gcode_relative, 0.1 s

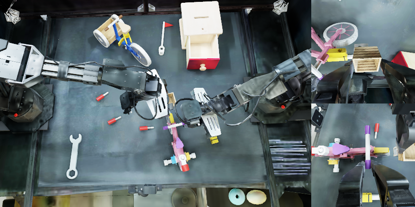R -115 -122 146, -14 60 -79, 97 24 1, 9. L -33 -71 138, 9 -32 -94, 98 22 1, 44. Camera -290 -27 914, 30 0 -95, -3 -100 -1

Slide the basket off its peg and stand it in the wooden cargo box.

T1 G91 G1 X0.0 Y0.0 Z0.0 A0.0 B0.0 C0.0 S0.0
T2 G91 G1 X1.2 Y-0.3 Z0.2 A0.0 B0.0 C0.0 S0.0
